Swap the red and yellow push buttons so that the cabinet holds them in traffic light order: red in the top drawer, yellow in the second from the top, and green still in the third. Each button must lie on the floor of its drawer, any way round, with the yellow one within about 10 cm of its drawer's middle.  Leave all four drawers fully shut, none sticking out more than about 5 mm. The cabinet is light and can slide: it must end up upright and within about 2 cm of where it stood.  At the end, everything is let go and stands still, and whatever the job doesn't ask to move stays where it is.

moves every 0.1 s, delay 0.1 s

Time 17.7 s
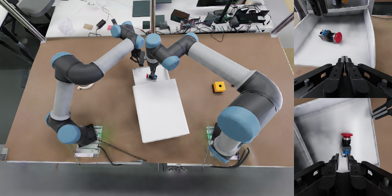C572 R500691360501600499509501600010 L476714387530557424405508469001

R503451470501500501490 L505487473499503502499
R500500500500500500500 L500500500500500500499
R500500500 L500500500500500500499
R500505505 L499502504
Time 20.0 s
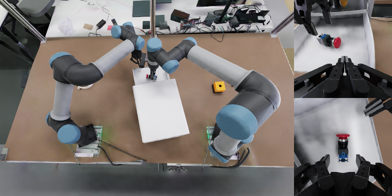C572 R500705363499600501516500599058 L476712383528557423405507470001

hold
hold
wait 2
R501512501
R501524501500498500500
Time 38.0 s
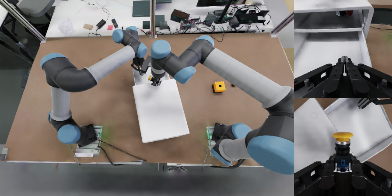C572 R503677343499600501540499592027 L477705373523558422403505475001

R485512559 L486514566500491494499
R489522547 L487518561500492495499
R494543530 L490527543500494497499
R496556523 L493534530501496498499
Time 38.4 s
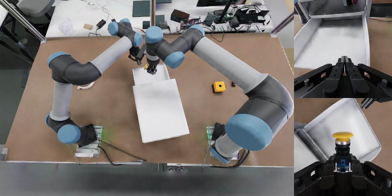C572 R499686358500600501540499592027 L473711392534557425406511467001

R498571512 L496536513
R499576507 L498534506
R500566502 L498522501
R500552502 L498513501
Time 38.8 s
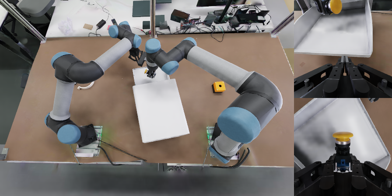C572 R498708360499600501540499592027 L473720394535557426407512466001

R500534502 L498505501
R501527501 L499505501
R501515501 L499504501
R501509501 L499504501
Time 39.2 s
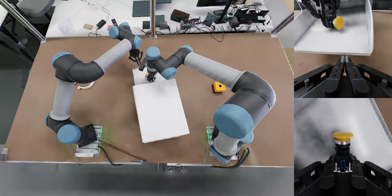C572 R498717360499600501540499592027 L473720394535557425407512465001

R501503501499500500519 L499503501
R501503501499500500519 L499502501
R501502501500500500519
R500501501500500499512
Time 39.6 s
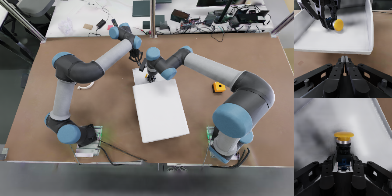C572 R498718361499600501540500592046 L472721394535557425407511465001

hold
hold
hold
hold
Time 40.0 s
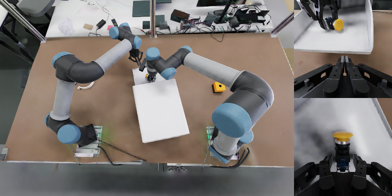C572 R498718361500600501540499592046 L472721394535557425407511465001

hold
R500484500
R500468499
R500442499
R500429499
R500422492501500501513 L502500491499502501499
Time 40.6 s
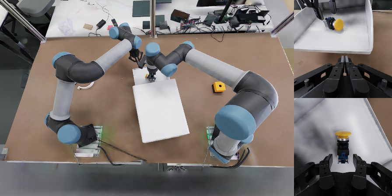C572 R499703361501600500540500592046 L472721394535557425407511465001

R501425484501500501513 L503500482499503501499
R502440473500500501521 L507499465499505503499
R503453469500500500510 L509497455500506504499
R505473458500500500510 L511496445500507505499
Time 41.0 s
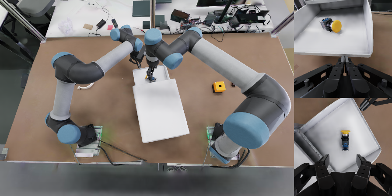C572 R500680351500600500540500592068 L474722382528557423405507471001

R507482450 L512496442500508505499
R510493437 L512496440499508505499
R511496429 L513496439499508505499
R510498439 L512496439500505503499
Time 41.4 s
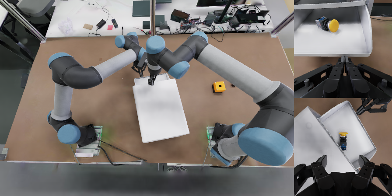C572 R503677332500600500540500592070 L478722364518557420402501479001

R507498454 L512496439
R504498479 L511495443
R502499490 L510495446
L508495458
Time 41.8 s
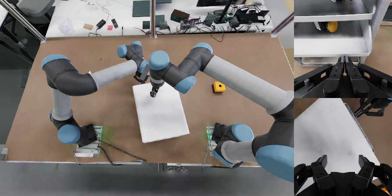C572 R504677321500600500540500592070 L482721344515558420402500481001

L506496468
L504497485
L502497492
L501497498
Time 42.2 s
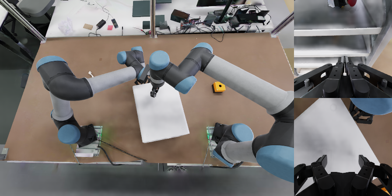C572 R505677321500600500540500592070 L483721337515558420402500481001

L501497497
L501497497
L501497498
L501498498
L501498498
L499493511
L498489523
L502478538500500499527
L507472543500500500527
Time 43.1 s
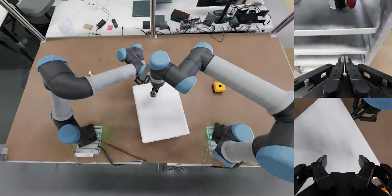C572 R505677321500600500540500592070 L483717343516558420402500481002

L514463548500500500540
L518461547500500500540
L516467538500499500540
L511477528500499500540
